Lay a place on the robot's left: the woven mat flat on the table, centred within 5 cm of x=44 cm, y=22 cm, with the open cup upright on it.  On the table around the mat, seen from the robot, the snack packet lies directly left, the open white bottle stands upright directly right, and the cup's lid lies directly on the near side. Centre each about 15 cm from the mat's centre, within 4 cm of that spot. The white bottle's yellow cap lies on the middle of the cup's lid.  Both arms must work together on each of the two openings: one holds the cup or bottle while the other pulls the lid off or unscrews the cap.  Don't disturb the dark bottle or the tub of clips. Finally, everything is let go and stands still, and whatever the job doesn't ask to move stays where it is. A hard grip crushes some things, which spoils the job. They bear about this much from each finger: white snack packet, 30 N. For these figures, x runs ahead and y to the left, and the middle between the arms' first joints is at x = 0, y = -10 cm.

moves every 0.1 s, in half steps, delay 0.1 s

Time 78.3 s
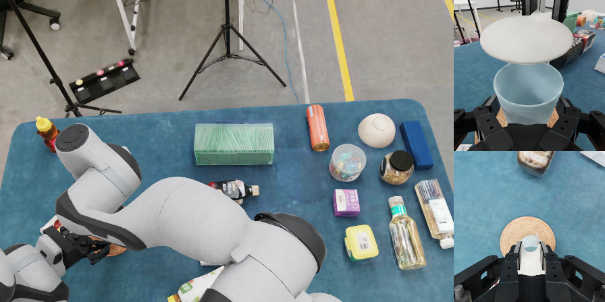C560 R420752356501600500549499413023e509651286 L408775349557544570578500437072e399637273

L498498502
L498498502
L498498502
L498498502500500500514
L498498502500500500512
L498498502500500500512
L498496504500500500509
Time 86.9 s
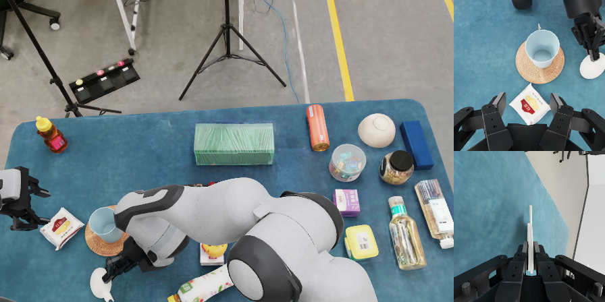C560 R411782314432555452455416469006e519660302 L379742349532593517516512402059e418625253

R502508502
R502506502
R502506502
R502506502
R504506502
R504506502
R504506502
R504506502
R504506502
R504508502
R502510502
R502512502
R504514502
R504514502
R504514500
R504514500502500498524
R504514500502500498524
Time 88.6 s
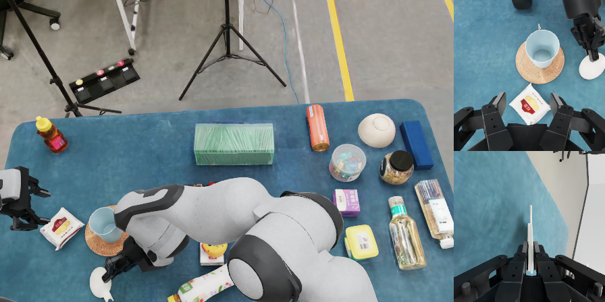C560 R411782315432555452455416469006e519661303 L379742349532593517516512402059e418625253

R504514500502500498524
R500504494498498500511
R496490494
R496484496
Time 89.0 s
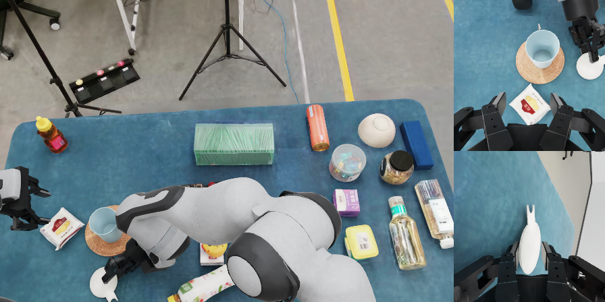C560 R412786315432556453453417468030e519663304 L379742349532593517517512402059e418625253

R496482496
R496482496
R498484494
R500486494
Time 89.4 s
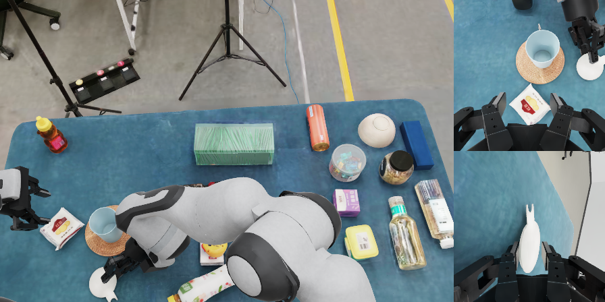C560 R411785315432556453454417468030e519663304 L379742349533593517517512402059e418625253

R502490494
R504492496
R506492498502500496500
R508494500504500492500
